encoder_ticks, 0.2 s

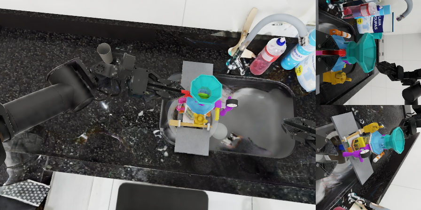R joints 30 -45 -28 -116 -21 17 65, 359 -310 210, 42 71 -57, 86 -50 1, 10. L joints 123 134 91 -78 54 -22 -46, 429 10 193, -1 -97 -26, -100 2 -1, 9. Camera 160 48 884, 31 4 -95, 12 -99 0
2393,1534,1734,728,1805,2243,2782,10,3451,3573,3078,1159,2667,1797,1519,9

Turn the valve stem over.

2393,1534,1734,728,1805,2243,2782,10,3450,3573,3078,1158,2667,1798,1519,0
